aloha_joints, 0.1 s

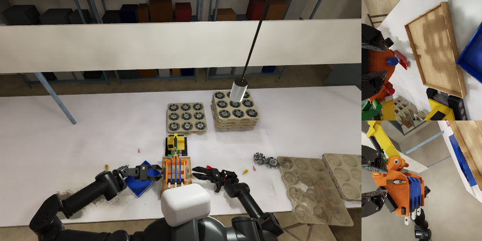R joints -9 -39 24 -88 121 -3 -69, 400 -88 200, 12 96 24, -93 2 38, 31. L joints 100 98 89 -129 -144 -11 34, 394 120 221, 24 -73 -64, 93 -3 37, 36. Camera -57 16 1258, 64 -3 -77, -5 -100 0
[1.748, 1.704, 1.549, -2.257, -2.514, -0.196, 0.586, 0.39, -0.154, -0.685, 0.411, -1.536, 2.110, -0.060, -1.213, 0.33]

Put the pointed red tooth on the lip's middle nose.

[1.748, 1.704, 1.549, -2.257, -2.514, -0.196, 0.586, 0.39, -0.167, -0.746, 0.419, -1.589, 2.133, -0.074, -1.181, 0.33]
